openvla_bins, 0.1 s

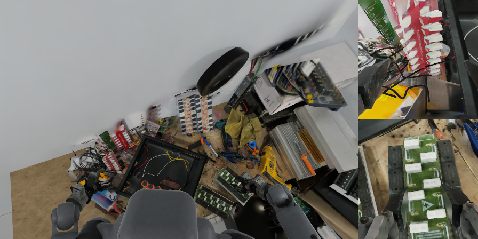R 294 333 1266, -44 3 90, 69 -63 36, 43. L -361 259 1174, 26 -38 89, 93 33 -13, 88. Camera 1351, 2 -48 -88

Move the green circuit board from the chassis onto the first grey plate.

129 130 131 128 128 128 0 128 128 128 128 128 128 255
